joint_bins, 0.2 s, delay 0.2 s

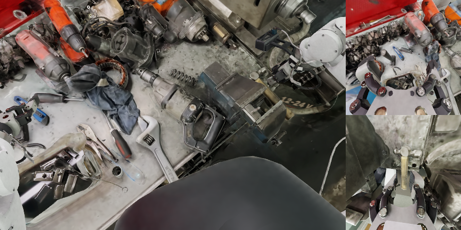R joints -18 -15 18 -80 2 -15 70, 429 -449 77, 17 25 -95, 31 -93 -19, 32. L joints 54 -69 -84 -113 66 9 -80, 559 253 272, 82 -10 -57, -12 -99 0, 120. Camera 164 7 941, 31 -13 -94, -40 -92 0

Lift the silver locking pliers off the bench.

144 116 134 131 128 139 149 32 128 128 128 128 128 128 128 255
